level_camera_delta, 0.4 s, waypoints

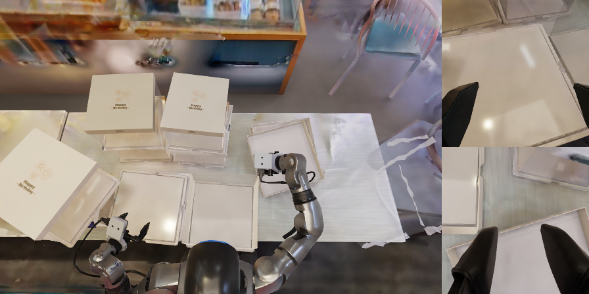R 142 850 300, -52 82 23, 4 -25 97, 36. L -283 865 107, 34 56 75, 93 -7 -37, 82. Camera 1056, 0 92 40, 100 0 0

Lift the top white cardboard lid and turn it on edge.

R601559466505491448501
